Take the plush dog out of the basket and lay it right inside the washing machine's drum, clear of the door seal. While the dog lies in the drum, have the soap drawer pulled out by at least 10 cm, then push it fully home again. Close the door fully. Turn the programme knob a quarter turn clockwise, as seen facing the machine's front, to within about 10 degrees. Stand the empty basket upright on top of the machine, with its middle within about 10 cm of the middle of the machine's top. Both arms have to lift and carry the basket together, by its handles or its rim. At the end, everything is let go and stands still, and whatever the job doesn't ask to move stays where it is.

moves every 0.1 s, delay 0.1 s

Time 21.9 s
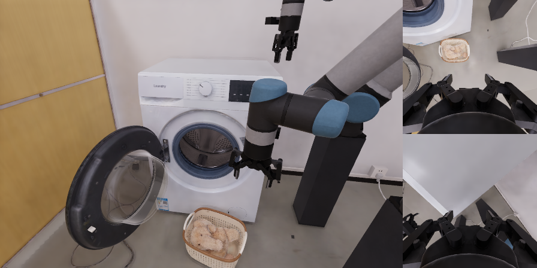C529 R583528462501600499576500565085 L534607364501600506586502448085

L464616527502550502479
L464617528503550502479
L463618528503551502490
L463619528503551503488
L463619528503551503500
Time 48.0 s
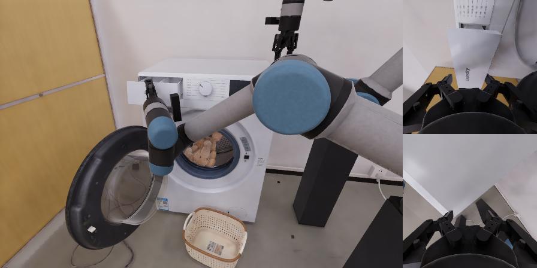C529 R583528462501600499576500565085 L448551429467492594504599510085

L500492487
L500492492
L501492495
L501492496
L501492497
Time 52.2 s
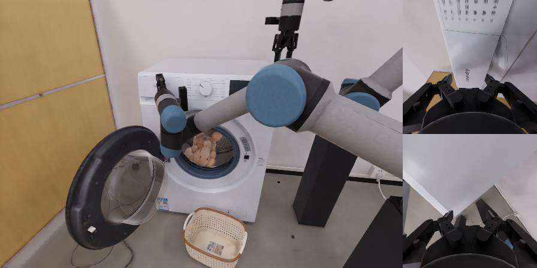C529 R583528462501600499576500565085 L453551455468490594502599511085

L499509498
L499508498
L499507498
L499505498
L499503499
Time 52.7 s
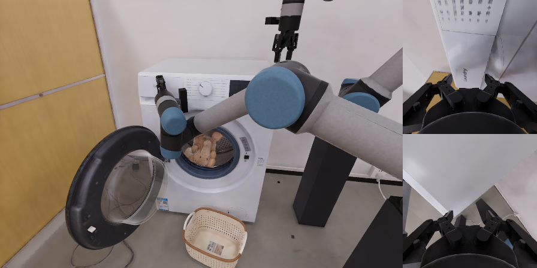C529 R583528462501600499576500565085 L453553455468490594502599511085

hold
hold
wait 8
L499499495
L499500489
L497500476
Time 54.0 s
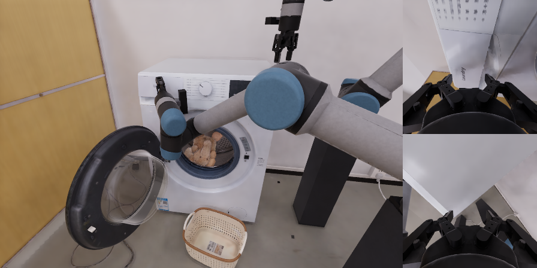C529 R583528462501600499576500565085 L452554454468491594502599511085

L496499464
L490500457499498491500
L485501454497497482500
L477503455496493469500
L472505456494490458500
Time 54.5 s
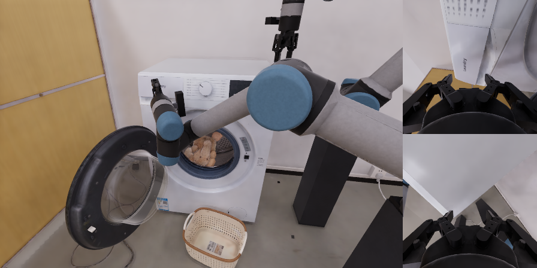C529 R583528462501600499576500565085 L449554444465495594511599509085

L468507457494486450500
L466509458495483446500
L465510458496479445460
L464510458496476445460
L464510457497472446460
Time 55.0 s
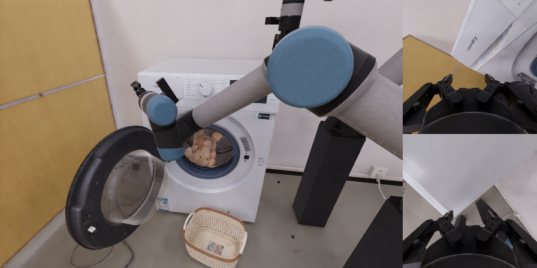C529 R583528462501600499576500565085 L438557432455523586558581508085

L464510457498469447490
L464510457498466449460
L465510457499463451460
L464509457499460453460
L464508457499457456460
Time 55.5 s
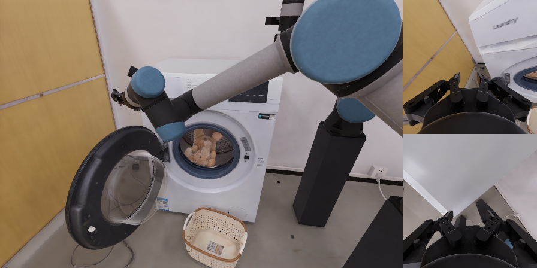C529 R583528462501600499576500565085 L427561420450553568586541531039

L464507456499455459461
L464506456499452462473
L465505457499451466488
L466505459499451469495
L472515466498458475500
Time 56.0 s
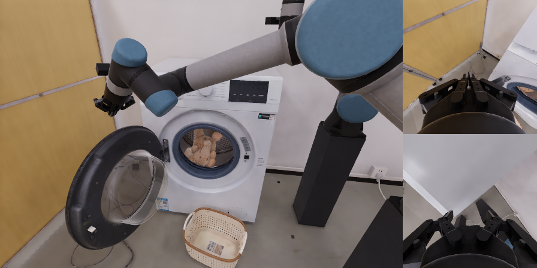C529 R583528462501600499576500565085 L415563408450576542571509570001

L477523472498466481500
L485537482499477487500
L491549489499486492500
L496549495500492496499
L498547498500496498499
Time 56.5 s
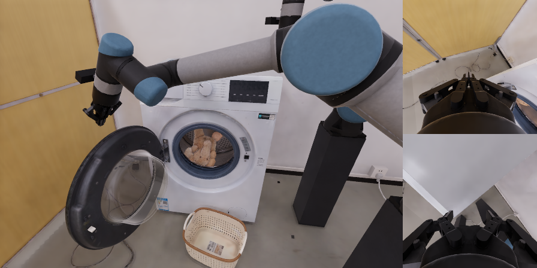C529 R583528462501600499576500565085 L409571401453584526549500587001

L499535499
L500525500
L501518500
L501513500
L501509500
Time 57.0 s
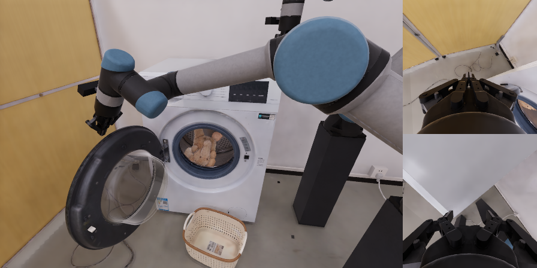C529 R583528462501600499576500565085 L409578401453584526548500588001

L501506500
L501502500
hold
L500498501
L500497501
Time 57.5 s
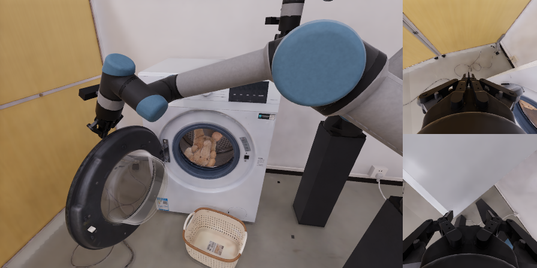C529 R583528462501600499576500565085 L410580401453585526548500588001

L500497501
L500497501
L500497500
L500497500
L499497500
L499497500
L502497498500501500499
L504497497
L509497494499503499499
L513498491499504499499
L515498488499504499499
L517498487499505499499
L518498486500505499499
L519499486500505500499
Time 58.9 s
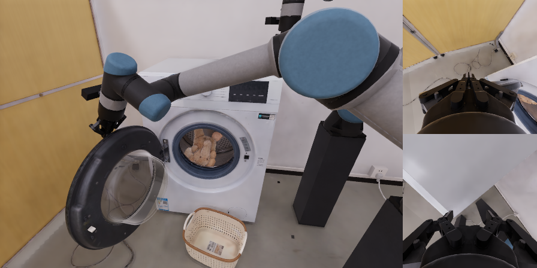C529 R583528462501600499576500565085 L414580399456586527552500586001

L522499485500506500499
L526499484500507499499
L533500483499509499499
L538500481499510499499
L545500481499511499499
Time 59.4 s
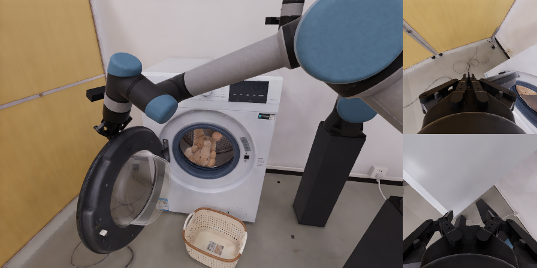C529 R583528462501600499576500565085 L421580395458586530558500581001

L551500481499512498499
L556500483499513498499
L560501485498514498499
L562501489498515498499
L563501492498515498499
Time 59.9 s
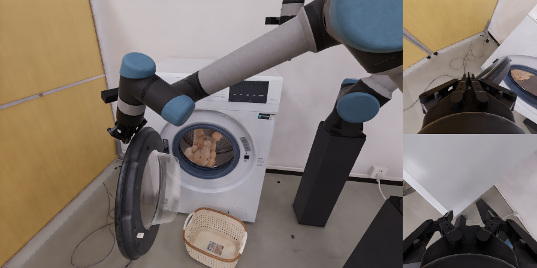C529 R583528462501600499576500565085 L437580390464587534568500573001

L564501496498515499499
L565501500499516499499
L565502503501516500499
L565503505502516501499
L565504507504517503499
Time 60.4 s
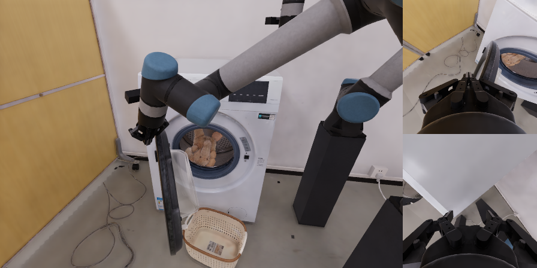C529 R583528462501600499576500565085 L456580389471588538579500561001

L565505508506517504499
L565506511508517505499
L564506513509517506499
L563506516510517506499
L563506519510517505499
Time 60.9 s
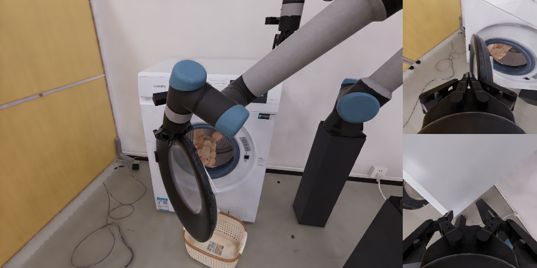C529 R583528462501600499576500565085 L474582392474583549589500547001

L561506523510516505499
L560506526510516505499
L557506530510515504499
L555506533511515504499
L550506535511514504499
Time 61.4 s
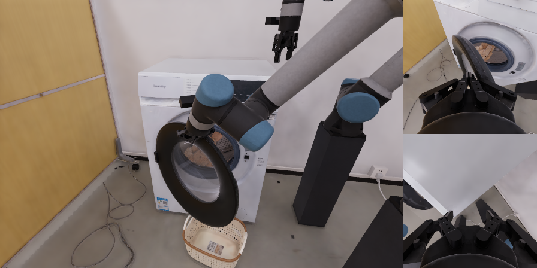C529 R583528462501600499576500565085 L492583399480576562595500532001

L546506537511513503499
L542507539510512503499
L540508540510511502499
L537509540509511502499
L534509539509510501499
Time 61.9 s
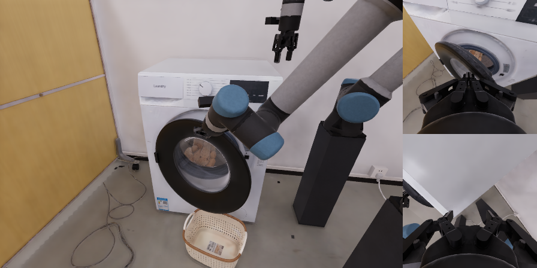C529 R583528462501600499576500565085 L505584410486568572598500519001

L530509535508509501499
L526508533507508501499
L523508530507507501499
L520508529506507500499
L516507525505505500499
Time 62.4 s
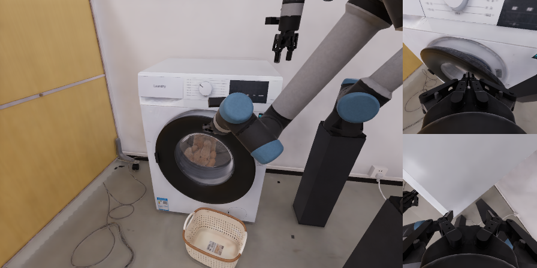C529 R583528462501600499576500565085 L513585420491562578599501511001

L513506522504504500499
L510505518503503500499
L508504516502503500499
L506503514
L505503513
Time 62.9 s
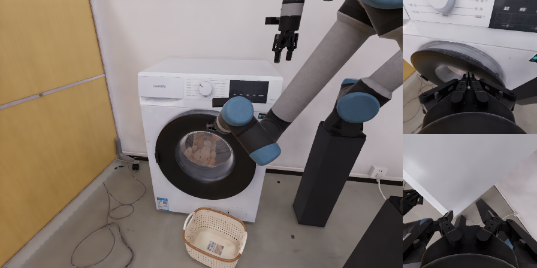C529 R583528462501600499576500565085 L516586426494559581600500507001

L504503513
L504503513
L503502512501501500499
L503502512
L502502510
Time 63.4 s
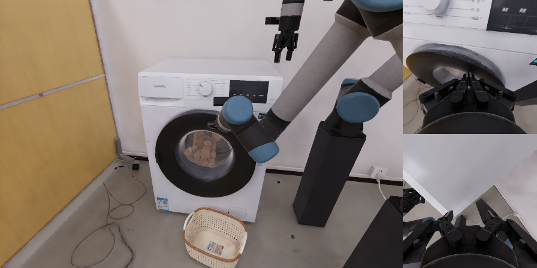C529 R583528462501600499576500565085 L518586429495558581600500506001

L502502509
L501503506
L501503504
L501503502
L500503501
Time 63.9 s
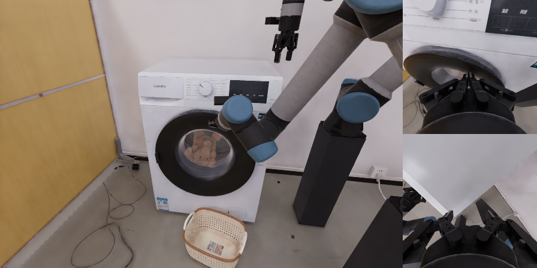C529 R583528462501600499576500565085 L518586431495558582600500505001

L500503501
L501503501
L501503501
L501503501
L501503501
L501503501
L501503501
L501503501
L501503501
L500498496
L499493490
L497482480501500499499
L495472470501500498499
L487458476507497488514
L478446484513494479500
L469433496519491466540
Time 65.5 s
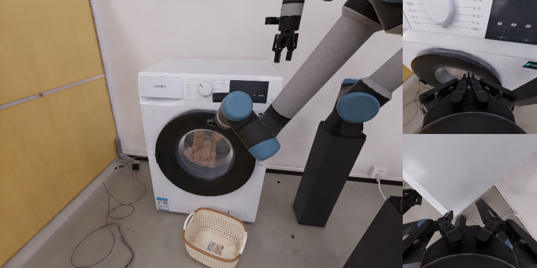C529 R583528462501600499576500565085 L516579426498556583600495506001

L461422506523490457540
L457418511524491451540
L455418513524493448540
L462432510520496456540
L469446508516498464532
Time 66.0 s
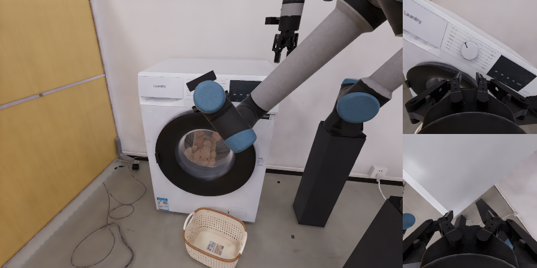C529 R583528462501600499576500565085 L504555429510534594585449509045

L480466504510499476527
L487481501506499485520
L493492500503500492511
L496498499501500496500
L497501499
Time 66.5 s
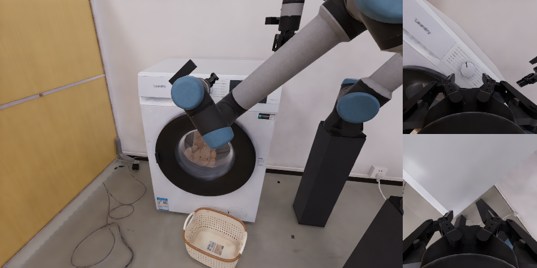C529 R583528462501600499576500565085 L500546431515523596573432505072

L498502498
L498503498
L499502499
hold
hold
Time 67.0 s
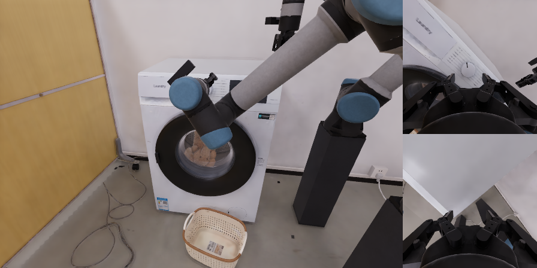C529 R583528462501600499576500565085 L499546431516523596572431505072

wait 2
L501501506
L502503511
L504505524500500500495
L505508535500500500495
L506508538500500500490
L505508537500500500490
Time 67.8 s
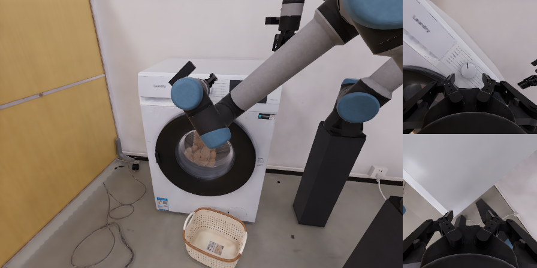C529 R583528462501600499576500565085 L500548436516523596572431505069

L505506531500500500489
L504505525500500500491
L503503517500500500494
L502502511
L502501507
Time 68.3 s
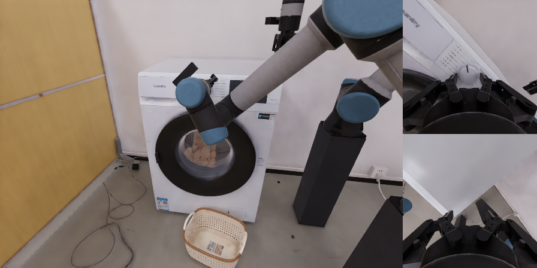C529 R583528462501600499576500565085 L501550443515523596572431505058

L501500505
L501500503
hold
hold
hold
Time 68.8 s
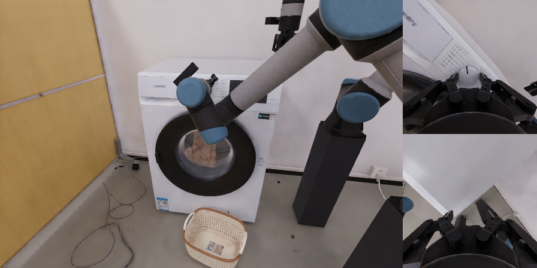C529 R583528462501600499576500565085 L502550445515523596572431505058

hold
hold
L500499499500500500488
L500499499500500500488
L500499499500500500488
hold
